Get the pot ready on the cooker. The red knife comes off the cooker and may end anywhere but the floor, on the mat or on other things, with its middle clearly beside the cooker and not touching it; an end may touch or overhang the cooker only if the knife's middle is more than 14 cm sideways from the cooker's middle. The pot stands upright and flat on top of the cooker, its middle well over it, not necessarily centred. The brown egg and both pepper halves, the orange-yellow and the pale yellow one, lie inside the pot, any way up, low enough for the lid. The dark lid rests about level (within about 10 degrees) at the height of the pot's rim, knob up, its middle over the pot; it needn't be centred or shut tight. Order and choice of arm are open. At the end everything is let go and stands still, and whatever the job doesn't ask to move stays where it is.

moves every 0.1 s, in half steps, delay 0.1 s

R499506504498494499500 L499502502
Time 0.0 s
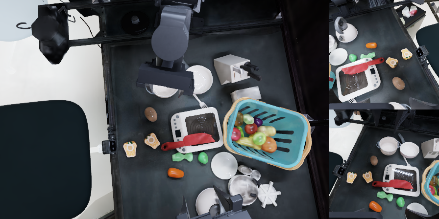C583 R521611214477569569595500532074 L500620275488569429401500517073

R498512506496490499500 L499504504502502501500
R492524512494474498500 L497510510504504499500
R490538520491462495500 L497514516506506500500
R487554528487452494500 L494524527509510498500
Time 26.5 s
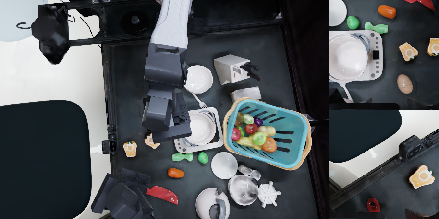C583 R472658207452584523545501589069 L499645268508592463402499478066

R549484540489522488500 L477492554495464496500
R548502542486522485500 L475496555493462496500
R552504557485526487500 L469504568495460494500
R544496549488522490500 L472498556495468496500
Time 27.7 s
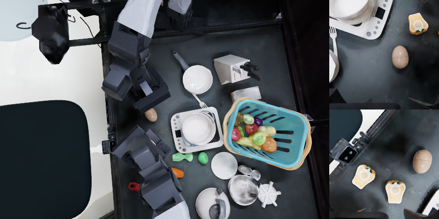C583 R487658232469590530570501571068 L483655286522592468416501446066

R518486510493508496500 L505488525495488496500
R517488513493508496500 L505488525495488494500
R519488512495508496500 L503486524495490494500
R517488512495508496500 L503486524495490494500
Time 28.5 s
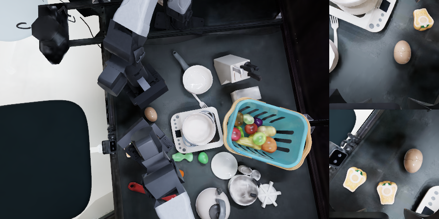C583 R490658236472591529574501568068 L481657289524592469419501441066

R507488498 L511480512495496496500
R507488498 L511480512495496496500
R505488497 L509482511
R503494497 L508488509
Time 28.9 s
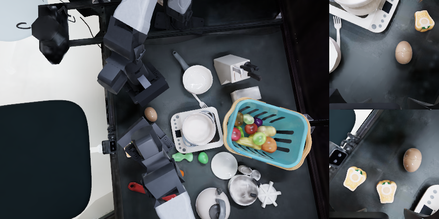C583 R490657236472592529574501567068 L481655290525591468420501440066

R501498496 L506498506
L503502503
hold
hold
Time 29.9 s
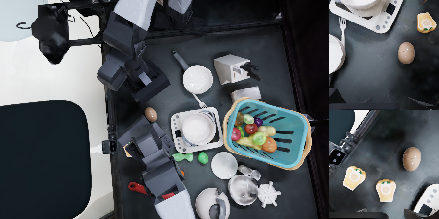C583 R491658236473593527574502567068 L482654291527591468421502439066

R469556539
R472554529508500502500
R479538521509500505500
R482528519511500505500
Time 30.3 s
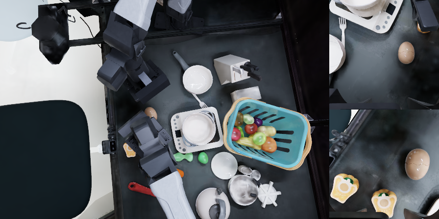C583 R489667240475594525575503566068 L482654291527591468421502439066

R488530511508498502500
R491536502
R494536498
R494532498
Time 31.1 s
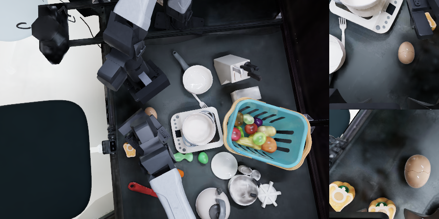C583 R487670242473592528575502566068 L482654291527591468421502439066

R497518497502498501495
R495518496502498501495
R497514497502498501492
R496506499502500501492
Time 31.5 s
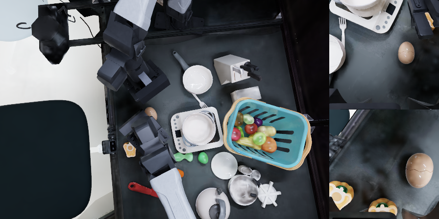C583 R488672242473592527575502566060 L482654291527591468421502439066

R495500503504500501495
R495496503502500501492
R496496499502500501492
R499496498500500500492
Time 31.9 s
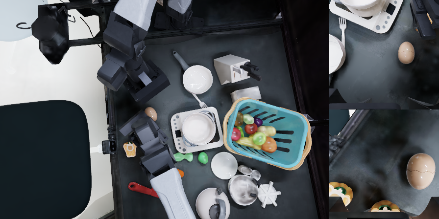C583 R487673242473592528575502566047 L482654291527591468421502439066

R501496498500500500492
R501496498500500500495
R501496498500500500495
R504480499500502500495
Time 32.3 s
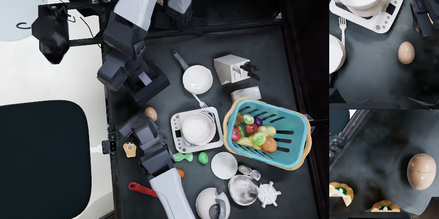C583 R487673242473592528575502566046 L482654291527591468421502439066

R506466500500502500506
R514424496500506500500
R521384494500510500500
R535346494502518499500
R530360497506514500500
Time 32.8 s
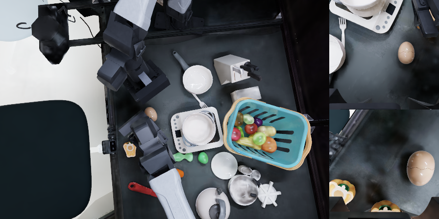C583 R488670241474593526576503565046 L482654291527591468421502439066

R542350492509518498500
R573370493506528494500
R604380496506540487500
R622404506507544483500
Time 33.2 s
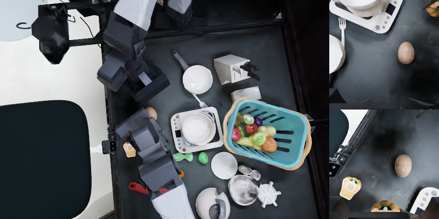C583 R490655241476592531579500561046 L482654291526591468421501439066

R624422511510546482500
R601438512509536484500
R592448513509534484500
R591452517509534484500
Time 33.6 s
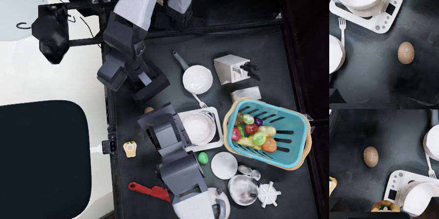C583 R506647244491592537590491543046 L482654291526591468421501439066

R584452519511532485500
R583454523510530486500
R576462519508528488500
R564466515505524489500
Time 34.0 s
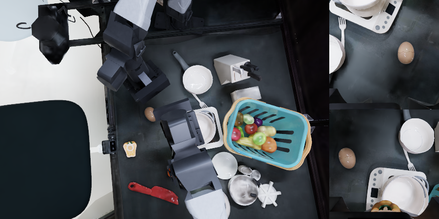C583 R517646247503591541594483530046 L482654291526591468421501439066

R555474511503520489500
R548482508501518490500
R539492503498514491500
R537496503498512493500
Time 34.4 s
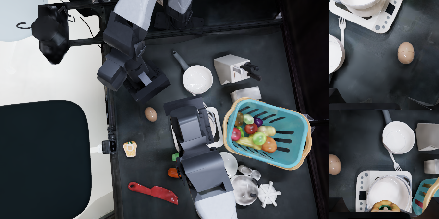C583 R523642250511589544595478520046 L482654291526591468421501439066

R536498505495512494500
R536498507495512494500
R536498507495512494500
R533498502495510494500
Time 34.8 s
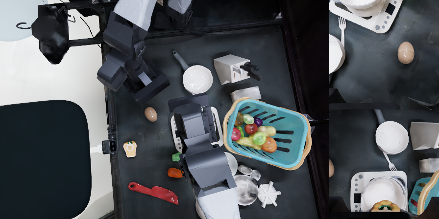C583 R527642252515588544596475516046 L482654291526591468421501439066

R528496498495508494500
R521494498497506497500
R519494499497506497500
R517496499497506497500
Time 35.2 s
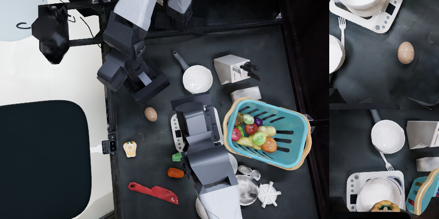C583 R528642252518588544595474514046 L482654291526591468421501439066

R517496499497506497500
R516496496496504499500
R514498496
R511498497
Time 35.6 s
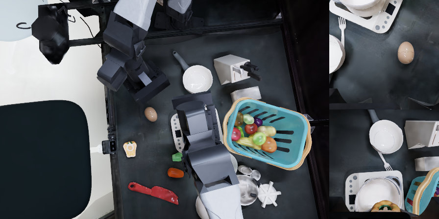C583 R529641252519588543596473513046 L482654291526591468421501439066

R505500497
hold
hold
hold
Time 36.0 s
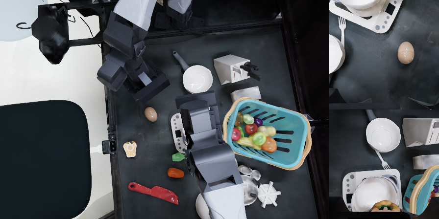C583 R531641252519589542596473512046 L482654291526591468421501439066

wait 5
R498510501
R499518502
R503542505
R505564510
R507574517
R511572526510500503500
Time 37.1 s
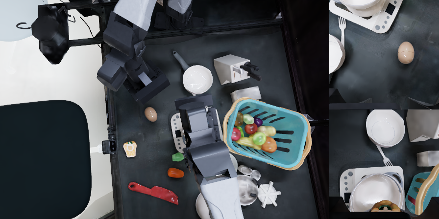C583 R531648250520590538595473513046 L482654291526591468421501439066

R510560535511500503500
R510550535511500503500
R505536533511498503500
R503532526510496503500
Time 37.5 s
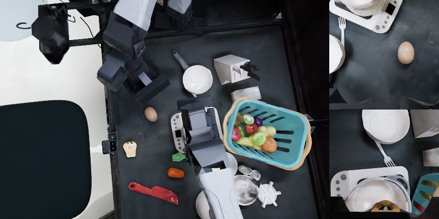C583 R533657251521590539596473512046 L482654291526591468421501439066

R501528519506496502500
R502524515506496502500
R502518513
R503516511
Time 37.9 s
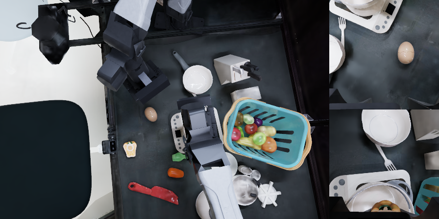C583 R533660253520589541596473511046 L482654291526591468421501439066

R503510511
R503510511
R503510509502498501514
R502510507502498501509
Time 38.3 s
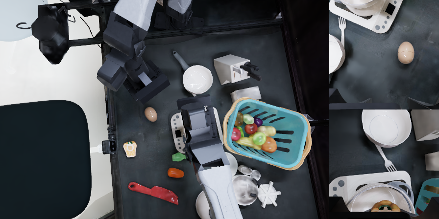C583 R533660253520589542596473511048 L482654291526591468421501439066

R501508504499498502505
R500508500499498502495
R498506499
R496502499
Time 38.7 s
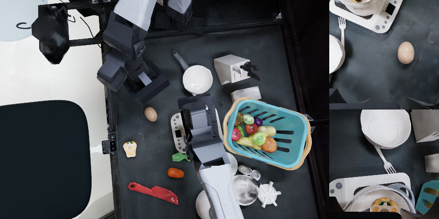C583 R534661254520588542595473512055 L482654291526591468421501439066

R496498499
R496498499
R496480499499500504500
R496460499498498506500
R498432499497498510500 L501500490
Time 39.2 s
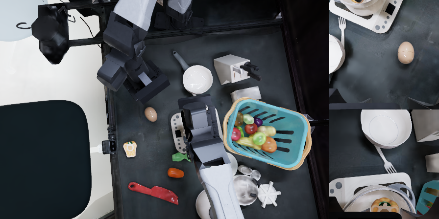C583 R534662254519589542596474512055 L482654291526591468421501439066

R498404499498498512500 L502500480
R501392496497496511500 L502502471
R505422485493498508500 L503502478
R496442451489496507500 L507502456500504500500
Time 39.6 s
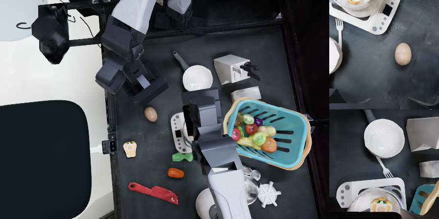C583 R533649258513588546597479512055 L481655288526591468420501439066

R488458421485496508500 L507502437
R482452407484498510500 L507502423
R473440398493500510512 L509512428
R464434399501502511512 L510520440
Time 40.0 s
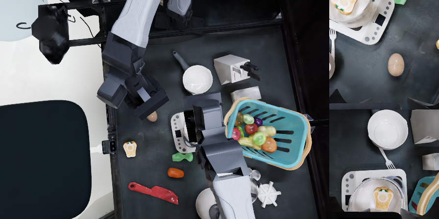C583 R533648251509592539597484515057 L481655279526591468420501440066

R454444396503502509507 L512526445502506499500
R458454426506502508500 L510520459
R450468437508504509500 L512526468
R447474442509506511500 L515530479
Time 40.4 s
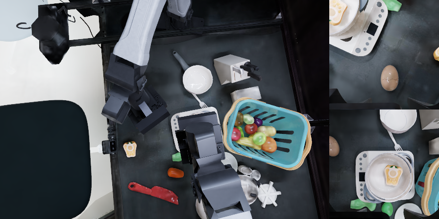C583 R527644237507593536598486517067 L483659271526591468420502441066

R439478433509506511500 L517542480
R447468453512506510500 L517540486
R440468463514506510500 L518544495
R436472470515508511500 L518544501
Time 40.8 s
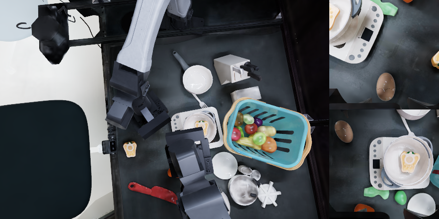C583 R519646227504594534598489518067 L483662267525591466419500441066

R426482461512508510500 L520546504
R441480467512508508500 L519540506
R438480477512510508500 L519536506
R438482485514512508500 L515532505
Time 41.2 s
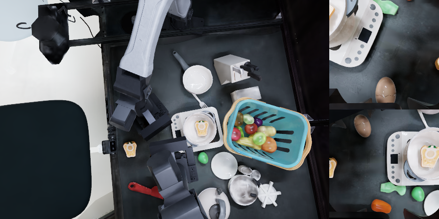C583 R508649220500594533598493519067 L484666265525591466419500441066

R428486489514512508500 L515532505
R444486491513512504500 L516530509505500497500
R439496496511510503500 L515526511505500497500
R434506503510512503500 L517524513507500498500
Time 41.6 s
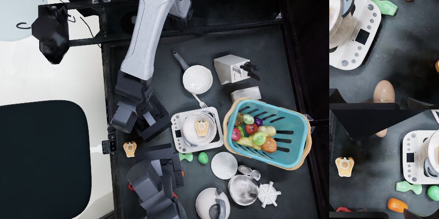C583 R497649217497593536598497518067 L484667264524590465419499442066

R424516508508512502500 L517524513507500498500
R436506512510510503500 L517524513507500498500
R430496516513510504500 L517524513507500496500
R425490521515510507500 L516524515507500496500
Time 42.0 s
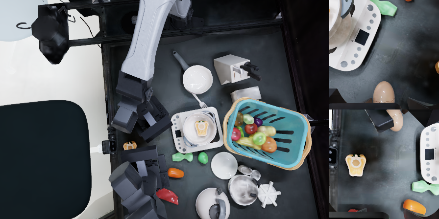C583 R488655215497594533598497517067 L484668264524590464419498441066

R413494526515510507500 L516524517507500496500
R432494519513510504500 L516522515507500496500
R442496514511510503500 L516520515507500496495
R452492515510510503500 L514518515507500498495
